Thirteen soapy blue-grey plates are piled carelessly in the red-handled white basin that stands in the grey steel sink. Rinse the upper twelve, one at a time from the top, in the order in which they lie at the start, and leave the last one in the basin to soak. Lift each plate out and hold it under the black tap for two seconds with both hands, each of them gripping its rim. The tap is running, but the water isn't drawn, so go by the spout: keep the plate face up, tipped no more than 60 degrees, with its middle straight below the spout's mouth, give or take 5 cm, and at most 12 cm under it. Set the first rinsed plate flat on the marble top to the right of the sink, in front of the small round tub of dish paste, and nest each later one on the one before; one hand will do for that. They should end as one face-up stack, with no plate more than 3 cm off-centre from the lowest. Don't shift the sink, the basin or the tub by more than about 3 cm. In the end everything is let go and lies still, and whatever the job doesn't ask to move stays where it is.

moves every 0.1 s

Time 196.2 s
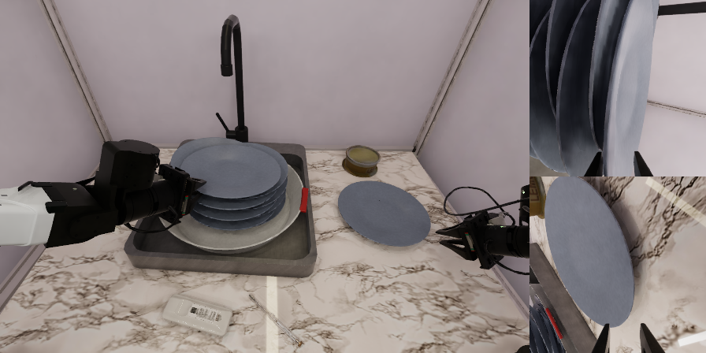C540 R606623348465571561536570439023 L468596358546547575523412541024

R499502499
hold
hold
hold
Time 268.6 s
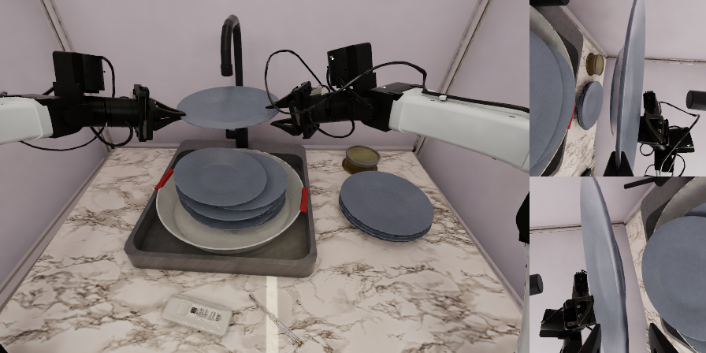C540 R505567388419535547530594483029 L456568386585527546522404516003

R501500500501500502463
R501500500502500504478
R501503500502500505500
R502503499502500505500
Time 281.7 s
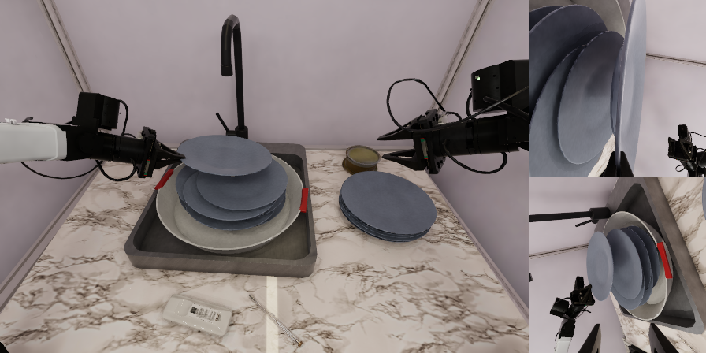C540 R559571365432549555537587468037 L453593382580544541533411530003

R425474542509496510500 L513404516518499484498
R423473542510496510500 L509413510518501487498
R427475541509497509500 L507425504517502490498
R431477540508498508500 L506435501516503491498
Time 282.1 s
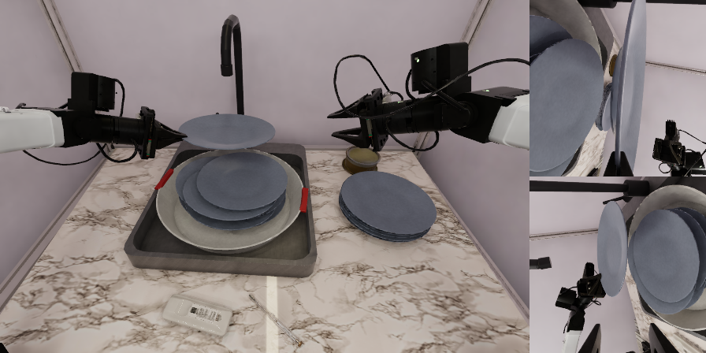C540 R534564374423539550533592479037 L454582386581538545527408529003

R445483537505501506500 L505442498515503492498
R456488534504502505500 L505445497515503493498
R469495528502504503500 L505445498516503493498
R478499524501505502500 L505445498516504493498
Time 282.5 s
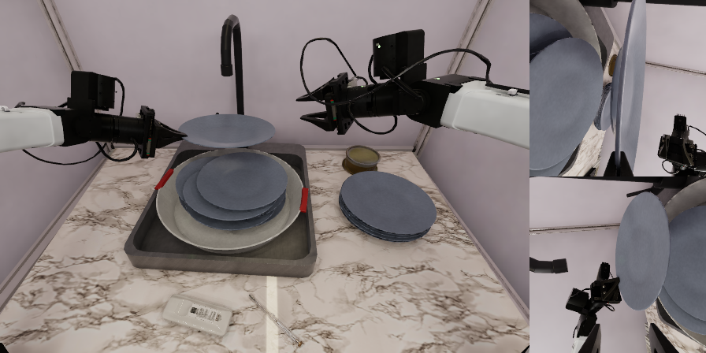C540 R520560382419533549529594484037 L455582386581538544526408530003

R485502519500505501500 L505444498517504493498
R489503515499505501500 L505444498517504493498
R493504512499504500500 L505447498517503494498
R495506510499504500500 L504453498515503495498
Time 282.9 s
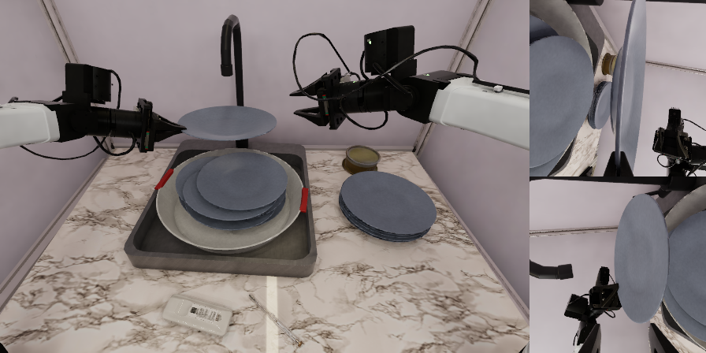C540 R517558384420532550528595485037 L455575386583533545524406526003

R496507508499504500500 L503465499513502496498
R497510507498504499500 L502480502509502497498
R497510507498504499500 L501496504505500499498
R497510507498504499500 L500506506
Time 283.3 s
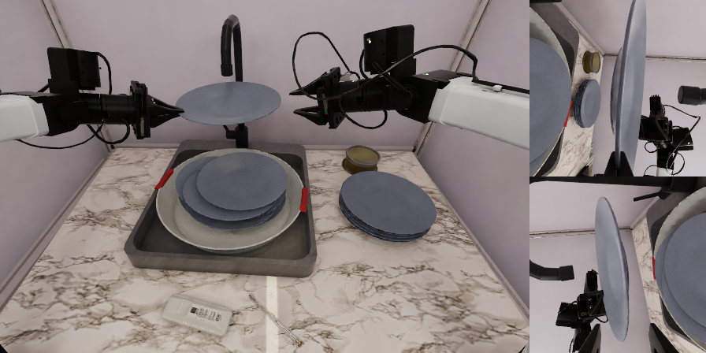C540 R517558385420532551528595485037 L456565385586525545520403514003

R497509506498503500500 L499510506
R498506505 L498512505498498501498
R500501503 L498512505497498501498
R500497502 L498512505497498501498
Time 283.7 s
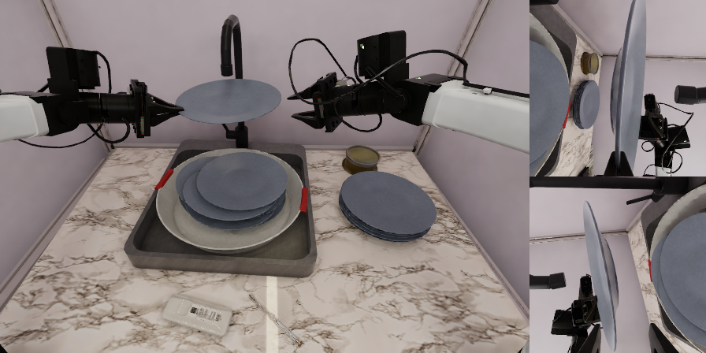C540 R516561386422534552528594482037 L456564385586524546520403513003

R500497501 L499513504497498502498
R500497500 L499513504497498502498
L499512504497498501498
L499509502
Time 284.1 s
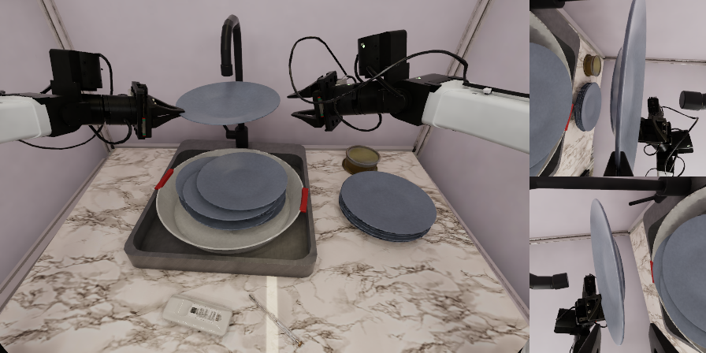C540 R516560386422533553528594483037 L456566386585525547521403515003

L500506500
L500503499
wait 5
R499501500
R497502501
R493504502500499499500
R489505503
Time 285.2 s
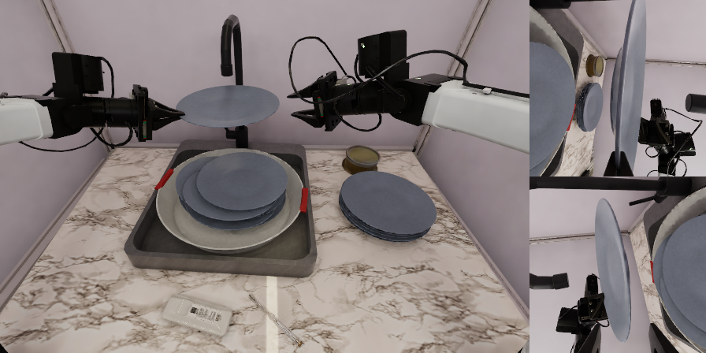C540 R516560387421533553528594483037 L456568386584526547521404516003

R483508504500497499500
R479510505499497499500
R477511505499496499500
R476511505500496499500
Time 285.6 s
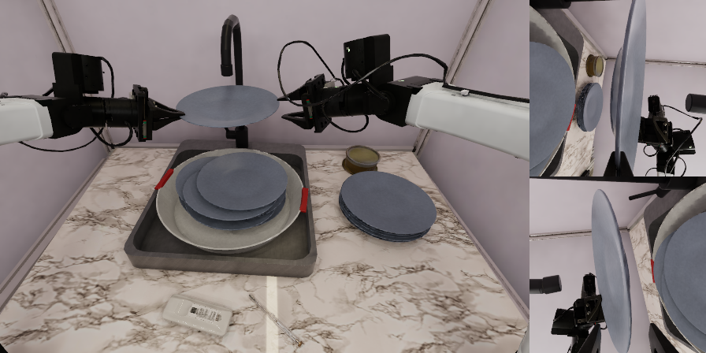C540 R510563388420533550529594483037 L456568386584526547521404516003

R479511504499497499500
R482509503
R487506502500498500500
R490504502
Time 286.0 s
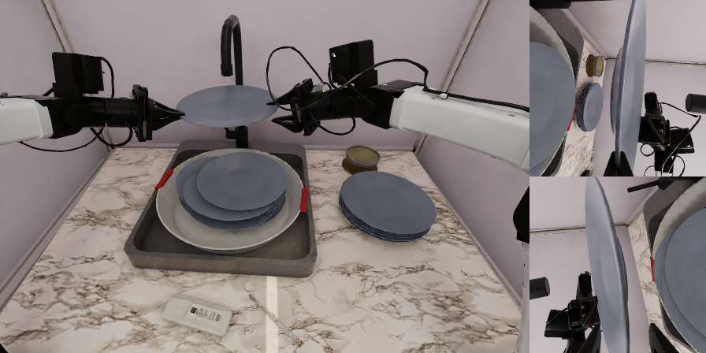C540 R505566389419534548530594483037 L456568386584526547521404516003

R494502501
R495501502
R496500501
R496499500
R496499500
R496500500
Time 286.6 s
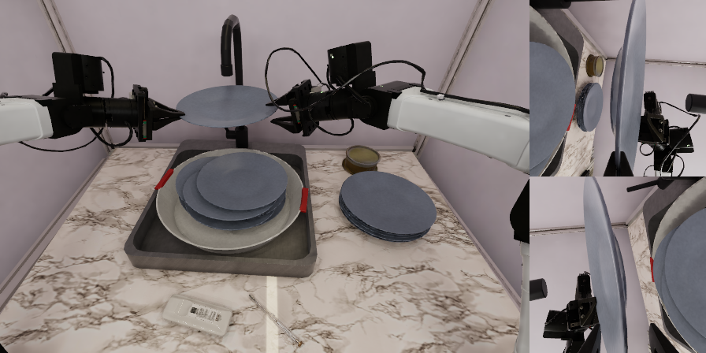C540 R505566389419534548530594483037 L456568386584526547521404516003

R497500500
R498500501
hold
hold
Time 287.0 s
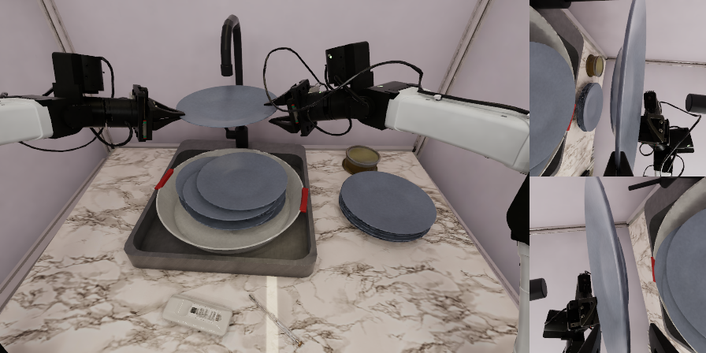C540 R504566390419534547529594484037 L456568386584526547521404516003

hold
hold
hold
R501500500500500501462
R501500500501500502462
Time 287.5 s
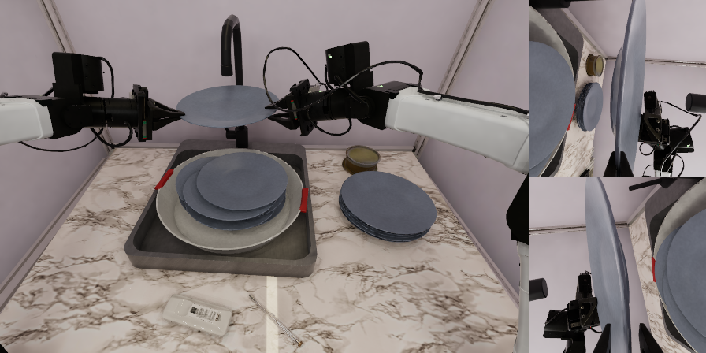C540 R504566390419533548529594484012 L456568386584526547521404517003

R500500500502500504478
R501501499503500505500
R501502499502500505500
R502500498502500505500 L502499498
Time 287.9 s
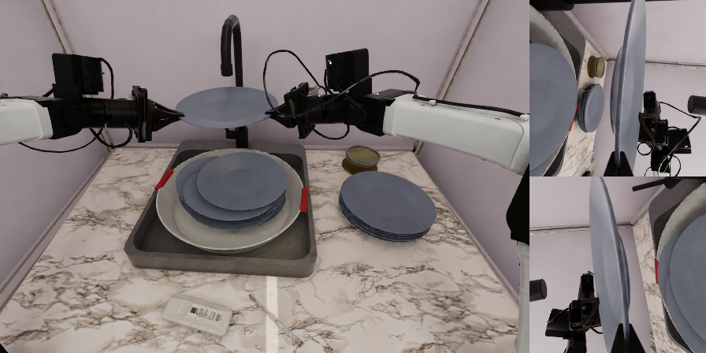C540 R503567390418530548526595486003 L455569387584527548522404517003

R502496497502500504498 L502497498
R503495497501500503498 L502496498
R503494496 L502496498
R503493496 L503496498
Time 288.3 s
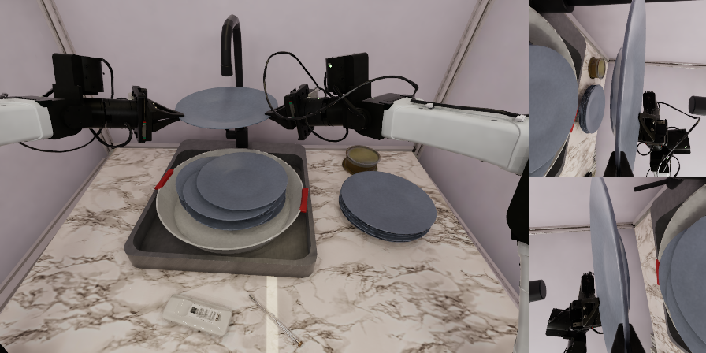C540 R503568391417528548525596487003 L455569387583527548522404516003

R503494496 L502496498
R503493496 L502496498
R503493497 L502496498
R502493498 L501496498
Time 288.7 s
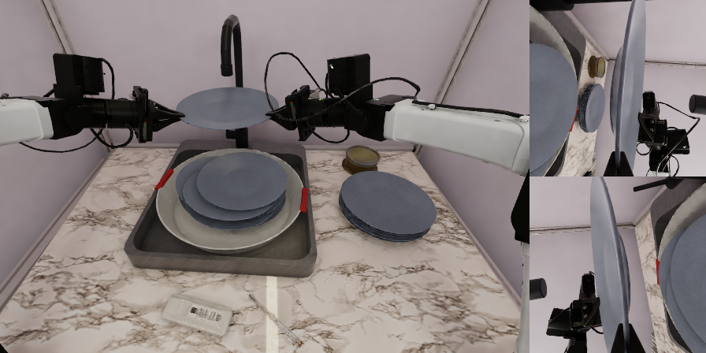C540 R504568390417528549525596487003 L456569387584527548522404516003

R501494498 L501496499
R500494498 L500496499
R500494498 L500496499
R500495498 L500497499
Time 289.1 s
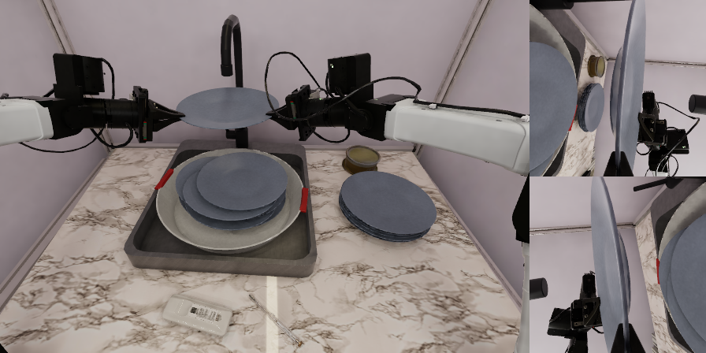C540 R504568390417528549524596486003 L456569386584527547522404517003

R500495498 L500497499
R499495498 L500497500
R499496499 L500497500
R499496499 L500497500
R499496499 L500497500
R499496499 L500497500
R499496499 L500498500
R499497500 L500498500
R499497499 L499498500
R499497500 L500498500
R499497499 L500498500
R500497500
R499497500
R499497500
R499497499
R499498500
R499498500
R499498500
R499498500
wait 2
L499499500501500501536
L499500500501500501536
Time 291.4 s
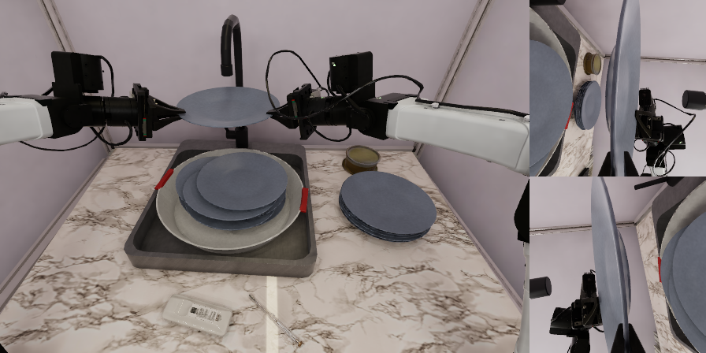C540 R504567389416527547523596485003 L457565386586523545520403513023

L494501501499498502528
R500499503504502498498 L487515505494494505500
R506502501504504497498 L476514506493491507500
R513503500504504497498 L464508506493488510500
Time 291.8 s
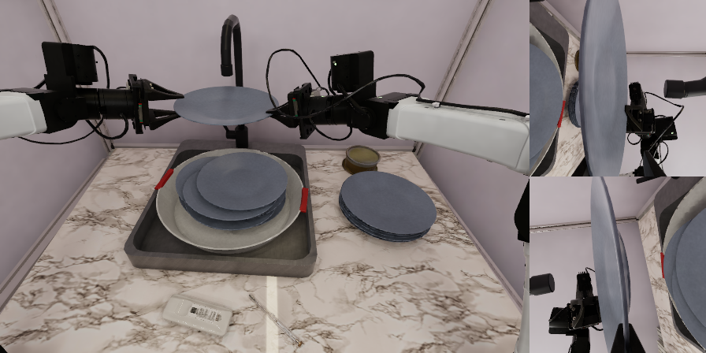C540 R504566389415526546521596484003 L456561384587522544519402510038

R528504495503507497498 L461506505493487510500
R543508491502509497498 L457506506493485511500
R563513485501512496498 L463514508493486510500
R578513486501515496498 L470525510490487510500
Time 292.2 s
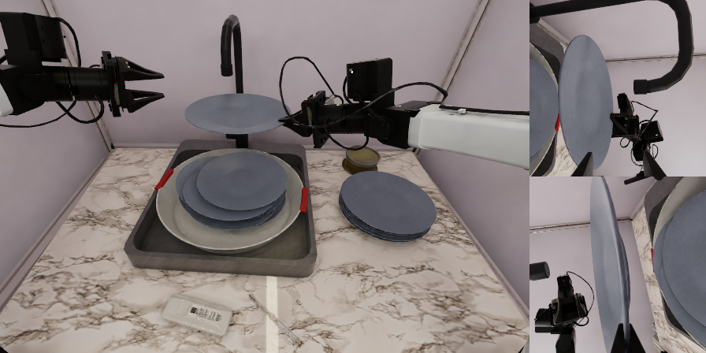C540 R514570382417530548523595480003 L449549382584520550521402502038

R589503486504517498498 L479542512486488509500
R591491484508517500498 L482551514483489508500
R589485482510516501498 L483553515483489508500
R586487480510515501498 L483552516483489508500
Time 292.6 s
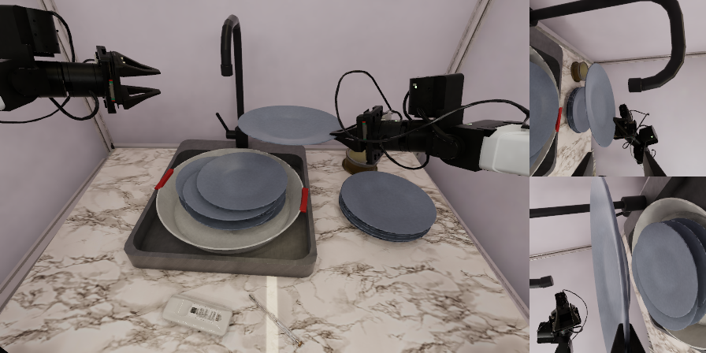C540 R542572375427533561521594475003 L448548382584520550523403502038

R583493479508513500498 L483551516483489507500
R581501478506512499498 L483550516483488507500
R580507477504511498498 L484548515484489507500
R580515474502510498498 L488544513486491506500
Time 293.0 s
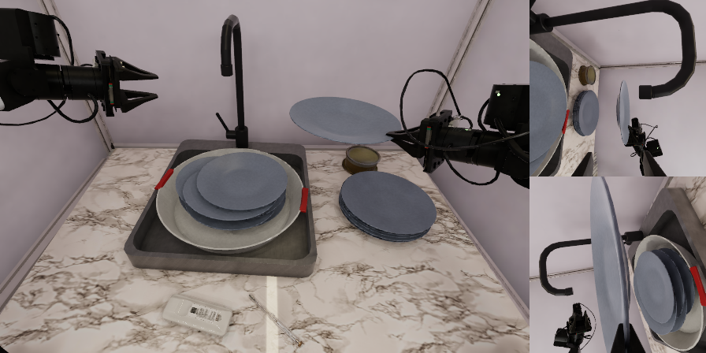C540 R569568369438527574516596478003 L446552384581525553525404508038

R578527473499509498498 L492538509488494504500
R575537473498508498498 L495528505491496503500
R563555477496506498498 L497514501495497502500
R553569480496505498498
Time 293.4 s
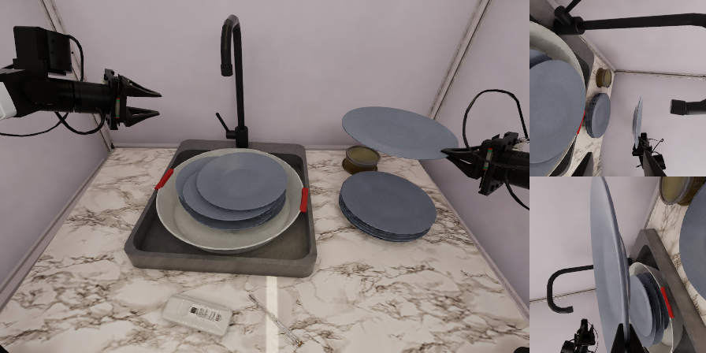C540 R596576362451528582514596476003 L444562386577534554528406519038

R532584487496502498498 L501496498
R517590494498499498498 L502494498
R506585501500497498498 L502494498
R503578504502498497498 L502494498
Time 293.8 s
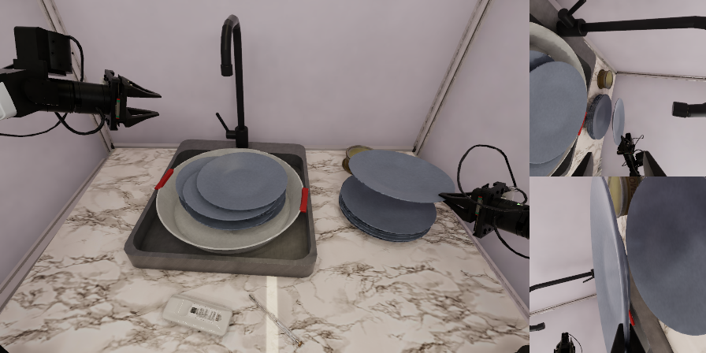C540 R602604359453536581512593466003 L443562386576535555529406520038

R503559504505499497498 L502494498
R504543505508499496498 L502494498
R504528505508499496498 L501494498
R503521503508499496498 L500494498
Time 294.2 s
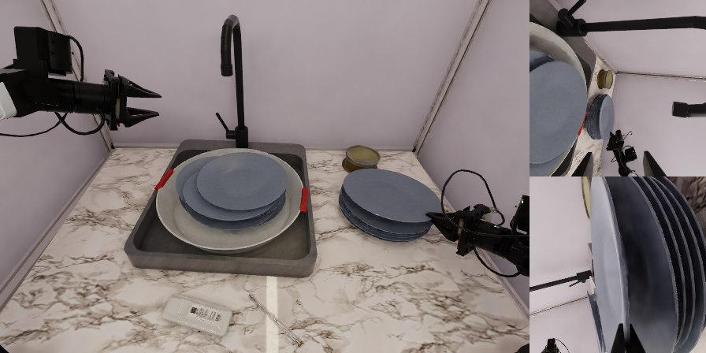C540 R602618360453535581513594467003 L443562386576535555529406520038

R502516499506499497498 L500494498
R500515496504499498498 L501494498
R499513494 L501495498
R499512493 L501496499
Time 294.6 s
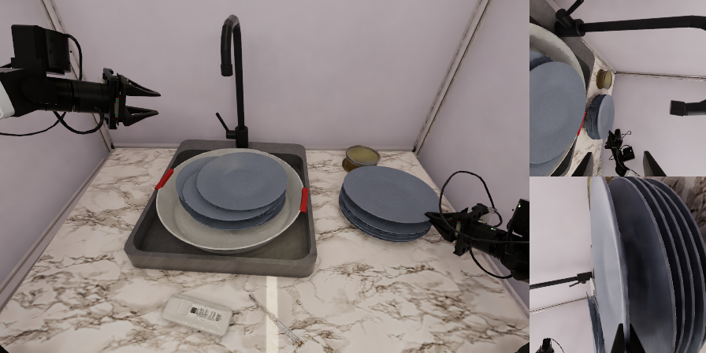C540 R603619362454532583515595472003 L443561386576534555529406519038

R499512493
R498513492
R498515491497499501498
R498515491497499501498
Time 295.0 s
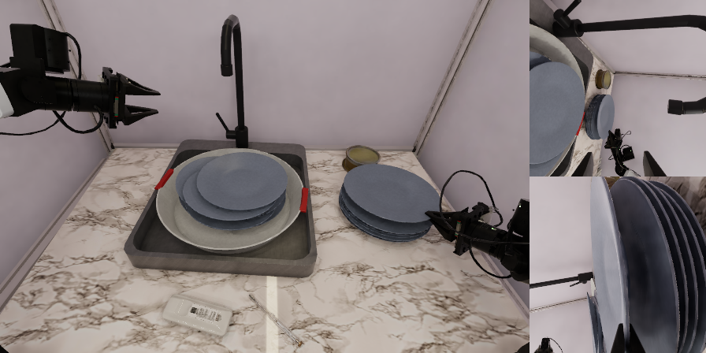C540 R603619361454531583516595473003 L443560385576534555528406518038

R498514492497499501498
R498508494
R498502498
hold
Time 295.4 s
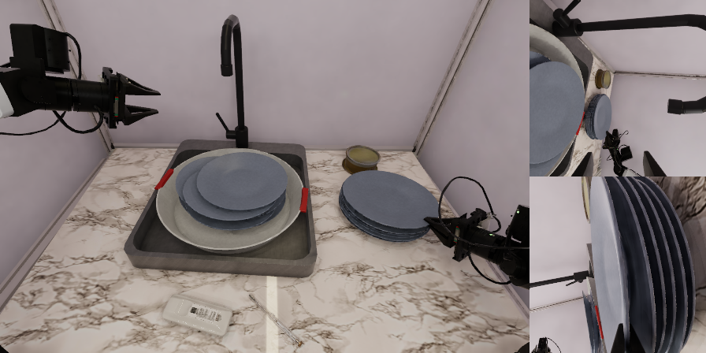C540 R603622360453533582515595471003 L443560385577533555528406518038

hold
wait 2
R500500499500500500522
R500500499500500500522
R500501499497501499518
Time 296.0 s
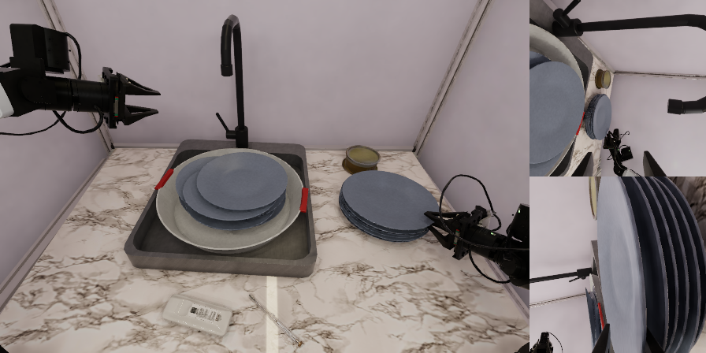C540 R602620360451530582516595475023 L443560385577533555528406518038

R502506499492502498500
R502506499485503494500
R503504501480503491500
R504501503474504486500
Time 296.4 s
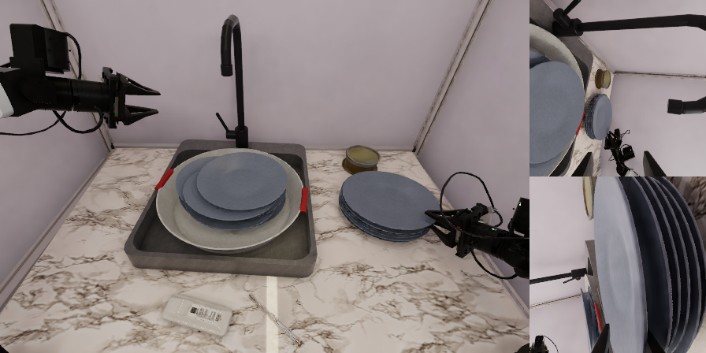C540 R602618361453537580521593469023 L443560385577533555528406518038

R502505501467503483500
R503511493464504483500
R505514484464504484500
R512513468471504489500
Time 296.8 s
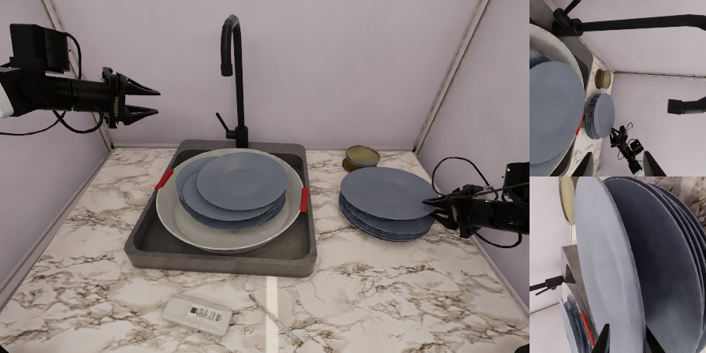C540 R602615364460559570533581451023 L443560385577533555528406518038

R517508457478504492500
R515485460488501496500
R512463470494499499500
R484454488499490504500
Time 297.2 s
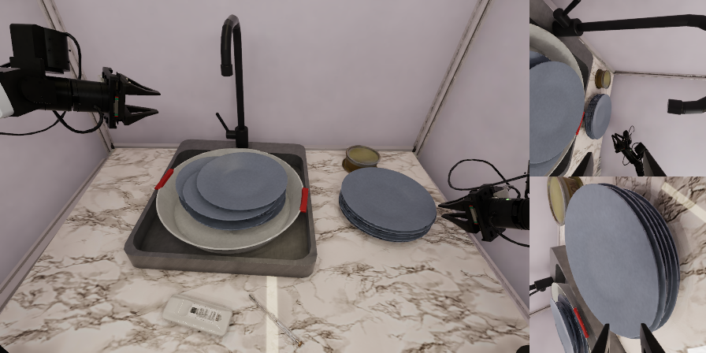C540 R607608358463564568536577447023 L443560385577533555528406518038

R458454500500483508500
R432479508498478511500
R417500514497476512500
R414517520496477512500
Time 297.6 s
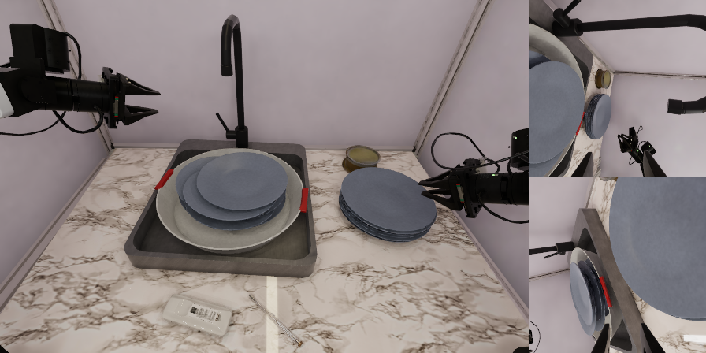C540 R587598362443555560542583463023 L443560385577533555528406518038

R417521527497480512500
R420516533500482511500
R421509537502482511500
R420504540504482510500
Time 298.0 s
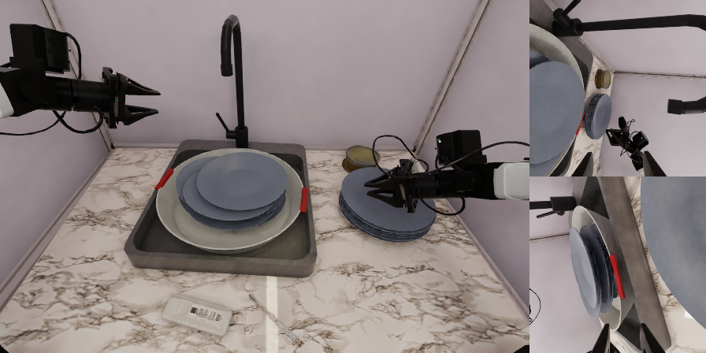C540 R561605371424548544540588474023 L443560385577533555528406518038

R420504540505481510500
R424507535503484509500
R428510530502486508500
R441511523499491505500
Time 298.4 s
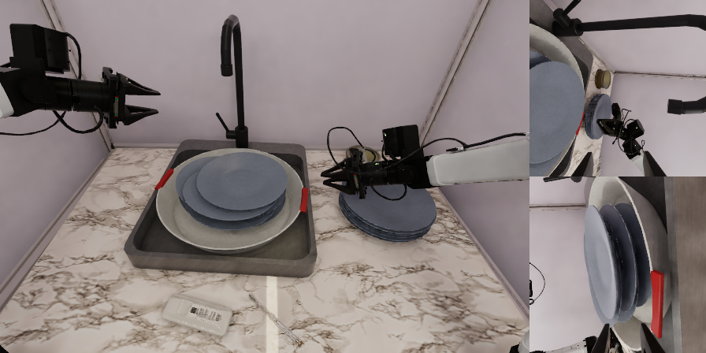C540 R537608382413538531536593488023 L443560385577533555528406518038

R450511519498495503500
R464510513496499501500
R474510510495502500500
R483511507494503499500
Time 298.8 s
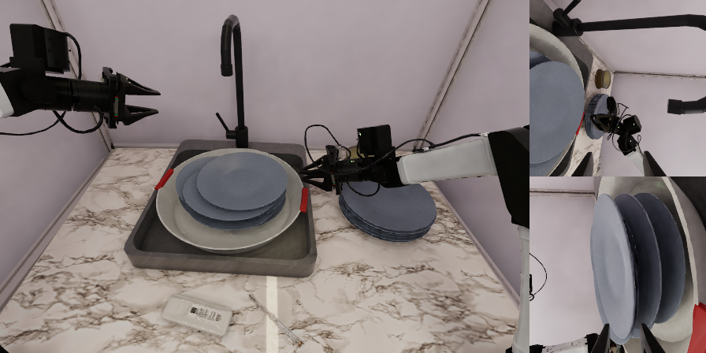C540 R526608385409533526533594493023 L443560385577533555528406518038

R489512507494504498500
R494512507494505497500
R497512506494505496500
R498512506494505496500
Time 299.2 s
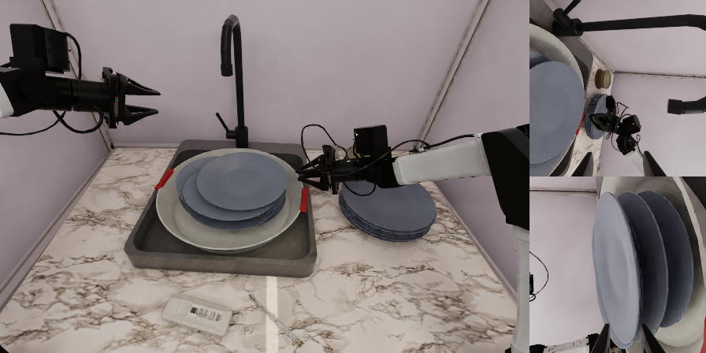C540 R524608385409532526532595493023 L443560385577533555528406518038

R498512506494505496500
R498513505494505496500
R499513503493504496500
R500512500494503497500
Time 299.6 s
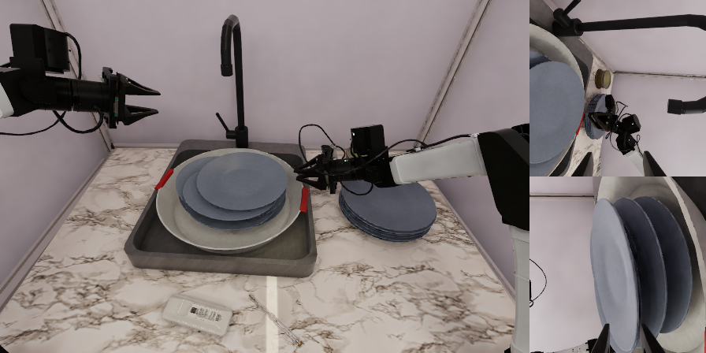C540 R523610387410534527533594491023 L443560385577533555528406518038

R501509500495502498500
R502505500497501499500
R501502499
hold
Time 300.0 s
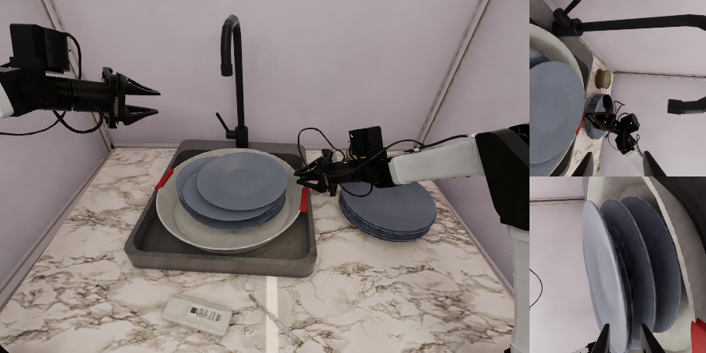C540 R523612387411537528535593486023 L443560385577533555528406518038

R500498500
R500497500
R500497500
R500497500
R500498500
R500498500
R500497500
R500498500
R498498500
R497499499
R493500498501498500500
R490502497
R485503496501496500500
R482507494500496500500
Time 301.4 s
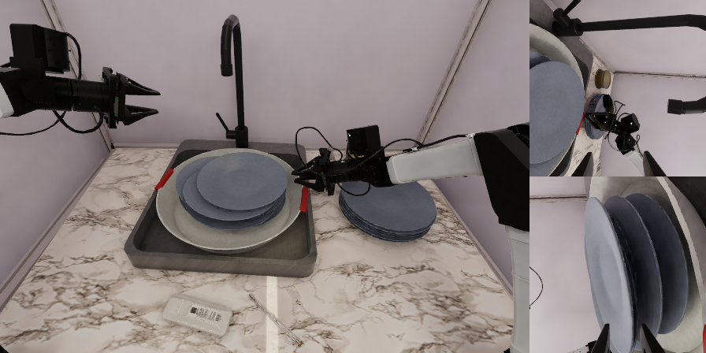C540 R521611386411537526535593487023 L443560385577533555528406518038

R481509494500496500500
R482509493500496500500
R483506495500496500500
R484503497501497500500
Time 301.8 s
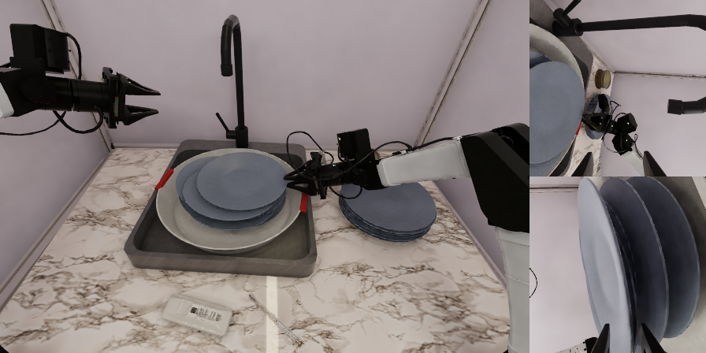C540 R516613385410537523535593488023 L443560385577533555528406518038

R488502498
R491503497500498500500
R494504498
R496504499
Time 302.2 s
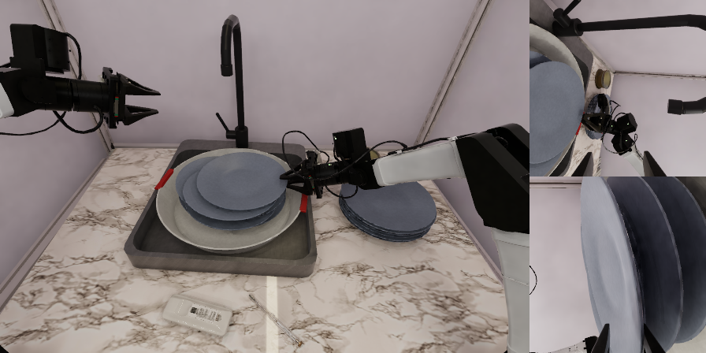C540 R514613385410537522535593489023 L443560385577533555528406518038

R497504498
R497503498
R497504498
R497504498
R498503498
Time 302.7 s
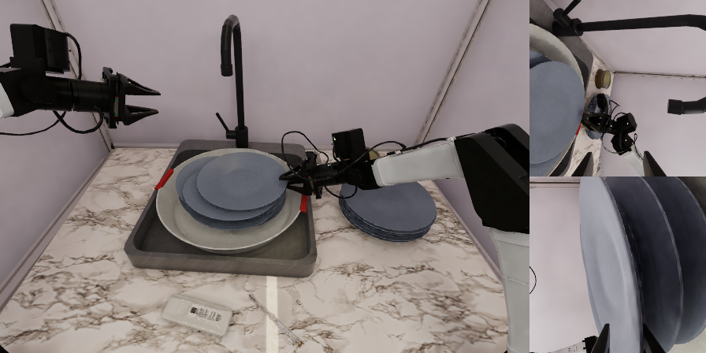C540 R513614384409537521535593489023 L443560385577533555528406518038

R499502499
hold
hold
hold
R500500500500500500476
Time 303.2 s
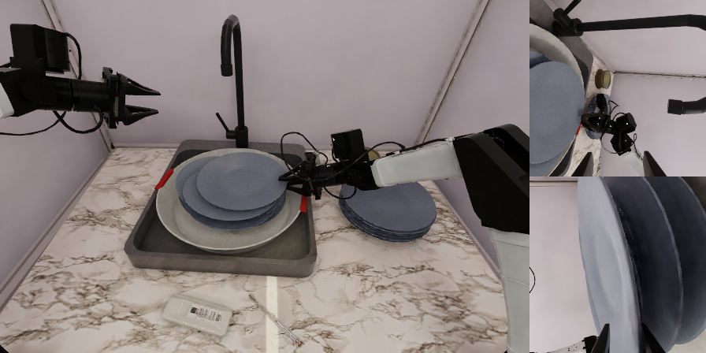C540 R513614384409537521535593489018 L443560385577533555528406518038

R500500500501500500476
R500500500501500500488
R501503499
R502505499
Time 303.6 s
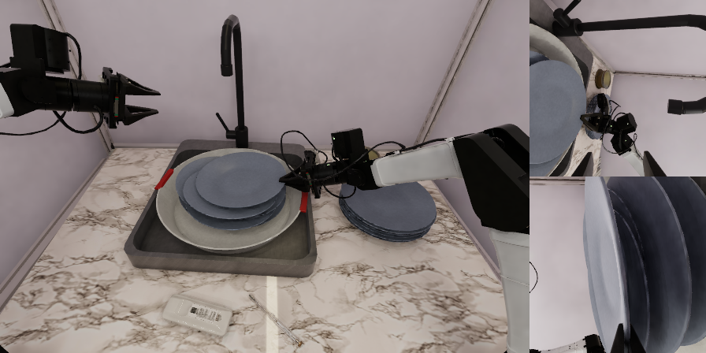C540 R513613384409535521534594491003 L443560385577533555528406518038

R502504499
R502501499
R502498499
R501485499500501501497
R501472499501501502497
R497454500502504504497
R494436501503507505497
R488418504503513507498
R483403508506517508498
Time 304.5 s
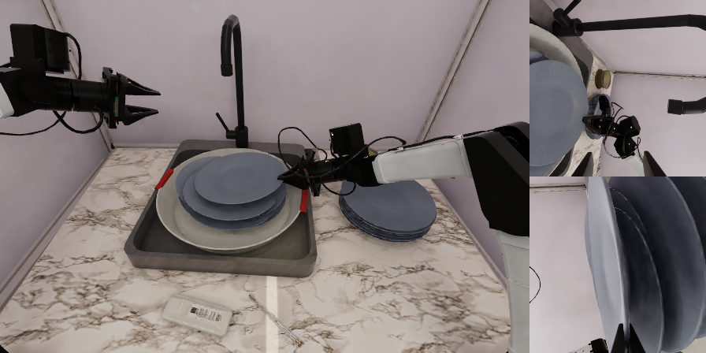C540 R511609383411539524536592483003 L443560385577533555528406518038

R480389512510519511498
R479377515514519513498
R483374515517516515498
R488374513518513515498
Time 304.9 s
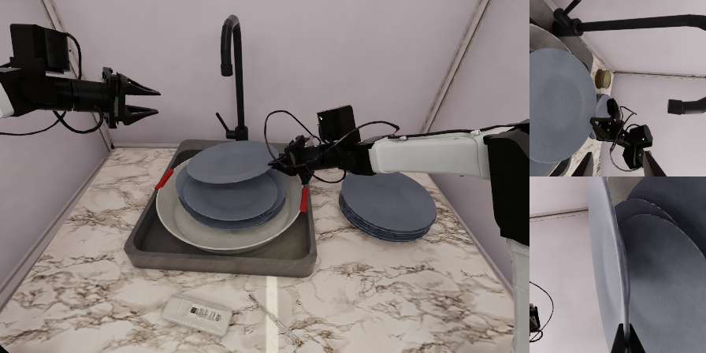C540 R505597385417542537535590474003 L443560385577533555528406518038

R495384510518509515498
R499394507517505514498
R500405504517503513498
R499410502517501513498
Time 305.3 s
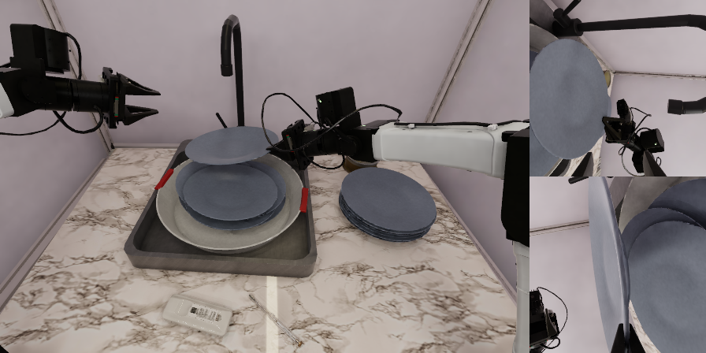C540 R504590387420542543533590472003 L443560385577533555528406518038

R499414501518500513498
R498414500518499514498
R497413501519499515498
R497412501520499515498
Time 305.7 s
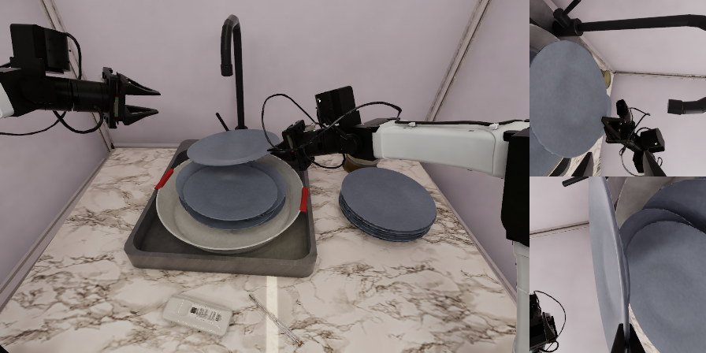C540 R505590386421545542534589470003 L443560385577533555528406518038

R496411502521498515498
R496410502521498515498
R497413501521498515498
R498424499519498513498
